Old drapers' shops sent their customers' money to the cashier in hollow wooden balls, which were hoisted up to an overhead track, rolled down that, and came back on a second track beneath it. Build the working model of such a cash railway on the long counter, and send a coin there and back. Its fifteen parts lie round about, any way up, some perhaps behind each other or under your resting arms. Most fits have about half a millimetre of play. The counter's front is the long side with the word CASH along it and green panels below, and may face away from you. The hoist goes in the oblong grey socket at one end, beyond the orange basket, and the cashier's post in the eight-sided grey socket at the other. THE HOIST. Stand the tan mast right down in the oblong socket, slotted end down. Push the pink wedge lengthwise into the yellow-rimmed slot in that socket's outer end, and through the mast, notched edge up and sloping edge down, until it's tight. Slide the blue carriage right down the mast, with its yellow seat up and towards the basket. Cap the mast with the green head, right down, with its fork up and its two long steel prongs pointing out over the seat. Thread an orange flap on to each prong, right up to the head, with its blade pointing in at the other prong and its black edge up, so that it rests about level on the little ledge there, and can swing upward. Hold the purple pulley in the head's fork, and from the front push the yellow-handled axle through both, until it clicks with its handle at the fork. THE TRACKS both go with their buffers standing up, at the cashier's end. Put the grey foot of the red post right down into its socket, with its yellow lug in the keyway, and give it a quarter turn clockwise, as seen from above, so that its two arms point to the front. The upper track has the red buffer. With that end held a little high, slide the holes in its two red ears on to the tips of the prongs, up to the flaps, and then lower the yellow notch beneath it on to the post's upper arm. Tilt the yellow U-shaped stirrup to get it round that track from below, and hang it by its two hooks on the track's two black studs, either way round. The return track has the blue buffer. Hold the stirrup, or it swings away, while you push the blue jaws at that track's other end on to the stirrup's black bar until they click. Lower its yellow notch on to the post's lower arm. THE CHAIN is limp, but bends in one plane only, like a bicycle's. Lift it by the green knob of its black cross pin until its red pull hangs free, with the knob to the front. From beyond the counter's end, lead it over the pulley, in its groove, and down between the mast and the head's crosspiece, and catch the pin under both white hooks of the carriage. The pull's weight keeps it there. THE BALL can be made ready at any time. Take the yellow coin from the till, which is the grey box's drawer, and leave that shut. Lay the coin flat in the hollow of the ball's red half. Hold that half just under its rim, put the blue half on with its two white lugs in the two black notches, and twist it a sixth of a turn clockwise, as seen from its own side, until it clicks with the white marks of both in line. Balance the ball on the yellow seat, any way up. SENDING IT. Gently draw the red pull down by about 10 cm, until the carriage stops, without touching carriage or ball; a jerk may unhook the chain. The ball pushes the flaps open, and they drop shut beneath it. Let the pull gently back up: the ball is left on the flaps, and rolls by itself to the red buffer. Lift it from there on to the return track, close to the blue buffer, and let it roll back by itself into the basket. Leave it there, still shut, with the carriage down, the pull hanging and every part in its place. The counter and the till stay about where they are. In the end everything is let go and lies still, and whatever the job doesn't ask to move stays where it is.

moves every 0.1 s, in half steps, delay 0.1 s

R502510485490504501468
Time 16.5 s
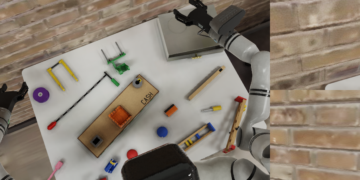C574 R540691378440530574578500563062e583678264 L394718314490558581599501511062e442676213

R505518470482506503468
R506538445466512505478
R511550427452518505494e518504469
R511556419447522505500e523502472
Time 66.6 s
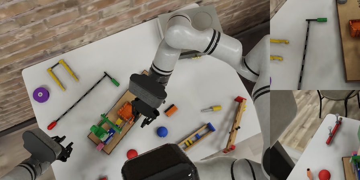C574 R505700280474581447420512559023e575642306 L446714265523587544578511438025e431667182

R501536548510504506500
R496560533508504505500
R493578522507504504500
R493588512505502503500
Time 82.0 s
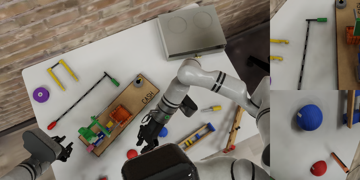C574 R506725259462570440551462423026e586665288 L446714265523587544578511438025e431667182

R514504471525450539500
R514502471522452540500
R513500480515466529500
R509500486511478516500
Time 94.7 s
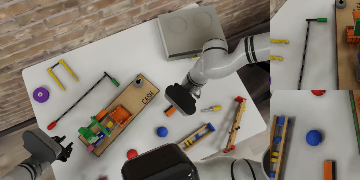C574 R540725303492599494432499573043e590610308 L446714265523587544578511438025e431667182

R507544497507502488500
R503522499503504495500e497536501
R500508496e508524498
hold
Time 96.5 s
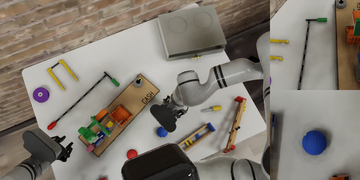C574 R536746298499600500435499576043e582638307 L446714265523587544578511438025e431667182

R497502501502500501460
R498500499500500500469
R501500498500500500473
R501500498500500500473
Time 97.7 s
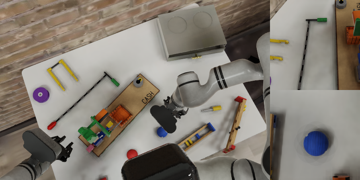C574 R536744297499600501435499576027e583637307 L446714265523587544578511438025e431667182

R491454504
R468454499501498506490
R448454496499496509490e488490504
R422440489499492513490e475488506
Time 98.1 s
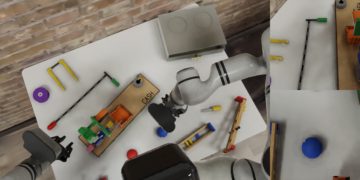C574 R532735297497600501434497575027e581632309 L446714265523587544578511438025e431667182

R409428483499492516490
R400422479498492518490
R401422480499492516490
R403426481499492516490
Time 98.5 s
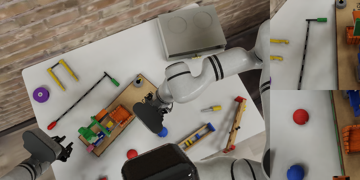C574 R514721294486599499432491572027e574628310 L446714265523587544578511438025e431667182

R407428482500490514490
R431448485501494510490
R450466485500496507490e471500498
R471490486e479512496
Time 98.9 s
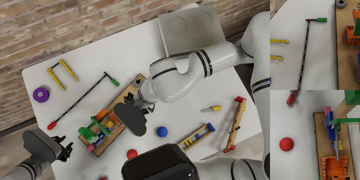C574 R497709291477597499430484569027e566624311 L446714265523587544578511438025e431667182

R478504482
R490506489
R496502495
hold
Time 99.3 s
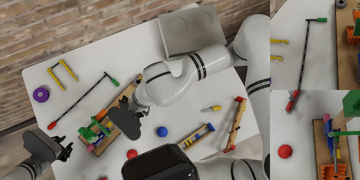C574 R494709288476597498429484569027e562625310 L446714265523587544578511438025e431667182

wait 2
R498498499
R498496499
R498496496500498500490
R494496494
R493496493
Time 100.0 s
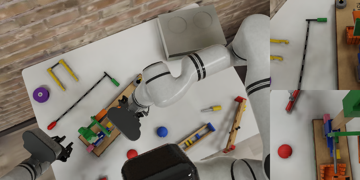C574 R494708288477597499429484568027e562625310 L446714265523587544578511438025e431667182

R492496490
R490498489
R488498490
R492498495
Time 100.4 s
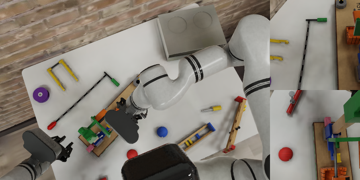C574 R492708286477597498429484568027e560625310 L446714265523587544578511438025e431667182

R492498495
R491498492
R491496492
R491496492
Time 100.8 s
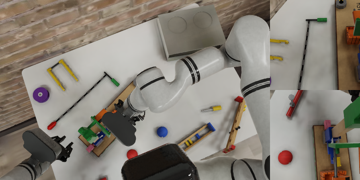C574 R491708285477597498429484568027e558625309 L446714265523587544578511438025e431667182

R489496491
R489496491
R489496491
R489496488
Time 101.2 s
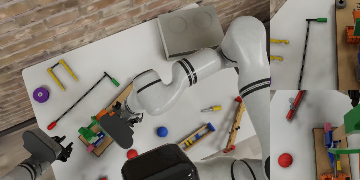C574 R489707283477597498429484568028e555625309 L446714265523587544578511438025e431667182

R490496489
R489496491
R489496491
R489496491
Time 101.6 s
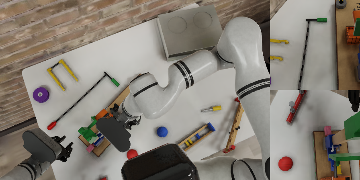C574 R488707281477597498429484568028e553624308 L446714265523587544578511438025e431667182

R489496491
R489496491
R489496491
R489496491
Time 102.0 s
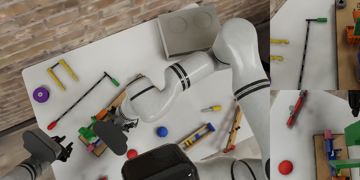C574 R486707279477597498429484568028e551624307 L446714265523587544578511438025e431667182

R489496488
R490496489
R491496492
R491496492
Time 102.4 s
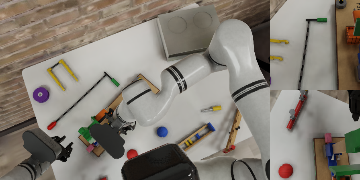C574 R484706277477597498429484568028e548624307 L446714265523587544578511438025e431667182

R489496491
R491498492
R494498494
R498498496
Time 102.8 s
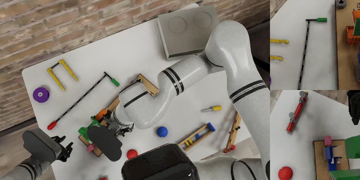C574 R483706276477597498429484568028e547624306 L446714265523587544578511438025e431667182

hold
hold
R498498499499500502514
R498498499499500502513
R498498499500500500511
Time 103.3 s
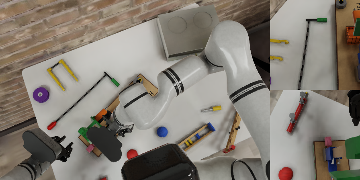C574 R483706276476597498429484568032e546624306 L446714265523587544578511438025e431667182

R497498501
hold
hold
hold
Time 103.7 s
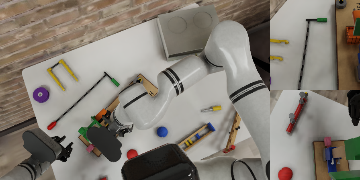C574 R483706276476597498429484568039e546623306 L446714265523587544578511438025e432667182

R504484500 L482500505504494498537
R511468502 L465500511509488496537
R513456506 L441520529518476490525
R516452508 L425540547526468486507
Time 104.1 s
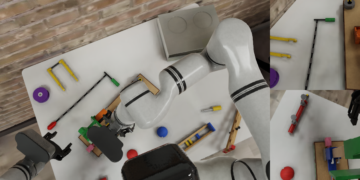C574 R484701275476597498428484568039e547622306 L440715267521584550582513444058e434668180

R522470521504500500500 L421556554528464482500
R529490533506502502500 L429558559529468480500
R553504562511504505500 L442554558526472481500
R573510587516506505500 L448550557525474483500
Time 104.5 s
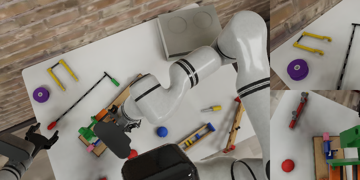C574 R489696280475597501428481567039e554618308 L423727277516571569593513466061e443673180

R588514603518508505500 L454542554522480483500
R590514604519506507500e632518505 L459540550520482484500
R593514604517508506500e636520491 L463532547520484487500
R591514600516510505500 L466532542519486486500
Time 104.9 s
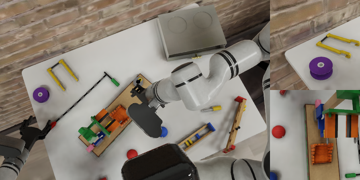C574 R506699299471595514431469566039e576620311 L412737287511558580598507481061e444676188

R567510573512506503500 L469524537515488488500
R546506548508506503500 L474516533513490491500
R518502521 L487506520508496495500
R509502508 L496498510
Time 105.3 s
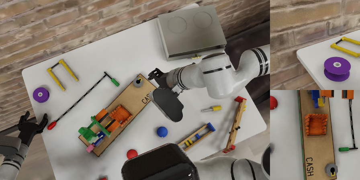C574 R517701312469593522434463566039e594620307 L407742292509550586599502489061e441676197

R500500500 L497494505
L497496501
L499496502
L499496502
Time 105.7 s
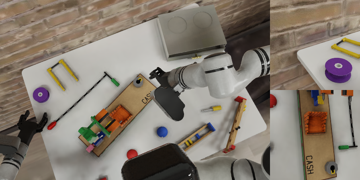C574 R518701312469593522435462566039e595621307 L407742293509550586599502488061e440676198

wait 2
L501492517
L503486533
L507480552501502498500
L511478561
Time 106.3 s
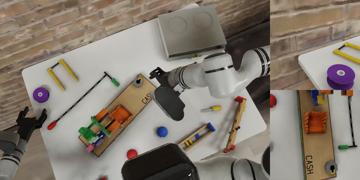C574 R518701312469592522435462566039e595620307 L406740298509549587599501489061e440676200

L508490555
L504504543
L505516534
L505514536
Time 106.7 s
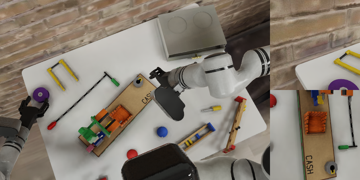C574 R518701312469592522435462566039e595620307 L408739307510549586599500488061e438674207

L506512532
L505508529
L501502517
L499498509
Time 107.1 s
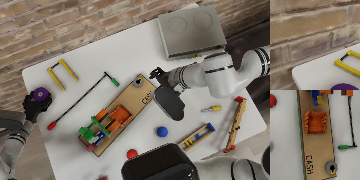C574 R518701312469592522435462566039e595620307 L409742313510549586599500488061e437673213

L496498502501498498460
L499498502501500498460
L499498502502500501460
L499498502502500501460
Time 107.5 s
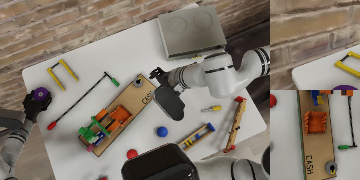C574 R518701312469592522435462566039e595620307 L409742313510549587599500488058e436672214

L499498502500498500460
hold
hold
L502506497
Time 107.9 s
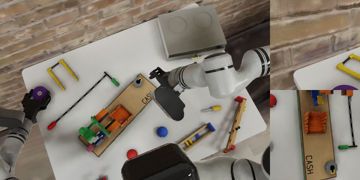C574 R518701312469592522435462566039e595620307 L408741314509548587599500489058e437673214

L501504498
hold
hold
hold
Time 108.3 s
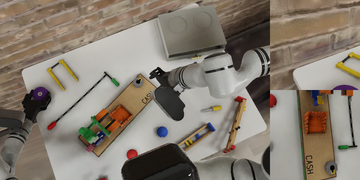C574 R518701312469592522435462566039e595620306 L408742313509549587599500489058e437673213

R515506498497502498493 L500486500
R534514495495506497493 L500470500
R572532491491518492495 L499464497
R601546486486524489500 L500468496
R622556483482530484500 L499482497
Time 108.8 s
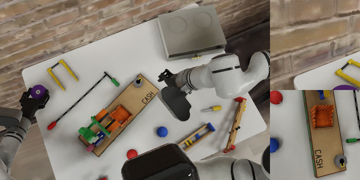C574 R528705311474594520439468572033e601621304 L409735314510549587599500489058e438674210

R626556480482532484500 L499498497
R626556480483532482500 L500504496
R629556480484532480500e553512453
R627556479486534481500e549516453
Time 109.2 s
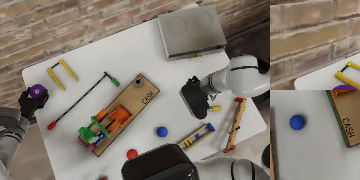C574 R553716307489599512453484587033e613621296 L408734313509549587599500489058e438674208

R627556479487534483500
R623554481488532481500
R619552481490530482500
R583538484493520489500
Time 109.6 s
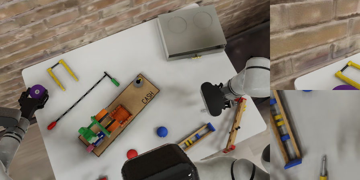C574 R578727304504600505473496596033e621623287 L408734313509549587599500489058e438674208

R555524488495512492500
R522510495498506496500
R509504496
hold
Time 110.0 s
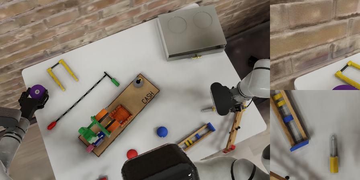C574 R588732302509600502481500598033e623624284 L409734313509549587599500489058e438674208

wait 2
R489512498
R479522496502500501500
R466532490502500501500
R464538489503500499500
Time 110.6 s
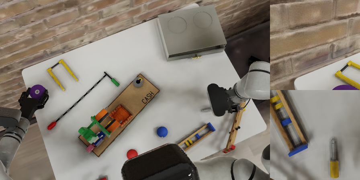C574 R585735302509600502482499598033e622627285 L409734313509549587599500489058e438674208

R474540493
R488538497
R498532499
R499528497
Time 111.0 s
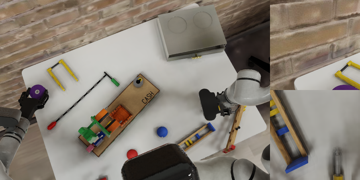C574 R582742301510599504481498598033e619635286 L409734313509549587599500489058e438674208

R499518497
R498510499
R498506499499500502467
R500502500500500500467
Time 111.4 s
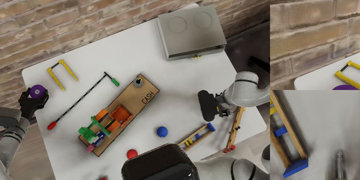C574 R582745301509599503481498598027e619637285 L409734313509549587599500489058e438674208

R499500497500502500479
R499500497500500500486
R498500499500500500486
R500502500500500500486
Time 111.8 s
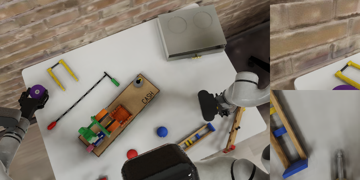C574 R582746301509599504482498598015e619637285 L409734313509549587599500489058e438674207

R501502498
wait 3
R500484500 L509488494494500494490
R499468502 L519476486490500489490
R496460502 L522460476485500486490
R493458500500502500490 L526454467478500479490
R471462486498508503490 L525444464475502479490
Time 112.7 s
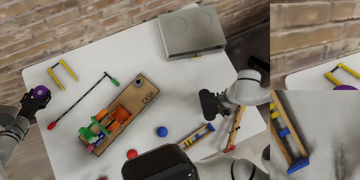C574 R581740300509600503482499598015e619634286 L414728310515555582599487491058e436674203

R450464478496514507490 L524440463472500480490
R420458459491518511490 L527432461467498477490
R402448450490524512490 L533424459464498475490
R392444446487524513490 L537414457459498474490
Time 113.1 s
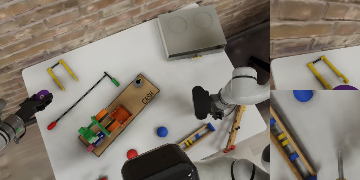C574 R569731294504600498495502600015e616634290 L421715303526567569594465498058e427667202

R394444447485524512490 L543406454456496472490
R392442446485524512490e438532534 L552394452453494470490
R392442443484524514490e432534533 L558392449447492471490
R394444440483524513490 L564394448443492474490
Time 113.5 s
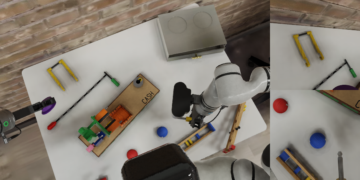C574 R547720283494599488516513598015e604638298 L432697292540580545583447521058e416653211

R397444442482524510490 L569398447442492475490
R396444444482522510490 L577408442442490480490
R394444443482522510490 L585416440441490484490
R393442441481524507490 L590440444446492487490e507440552
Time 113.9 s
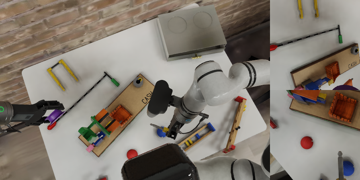C574 R526708271484596477534527590015e588641304 L446678280551585512569451553058e412637227

R393440441481524507490 L591460446453494492490e510456537
R394440440480522509490e407504505 L572480461468496494490
R394442440479520508490e409504497 L560498472479500496490
R400444441480520506490 L537514483488500497490
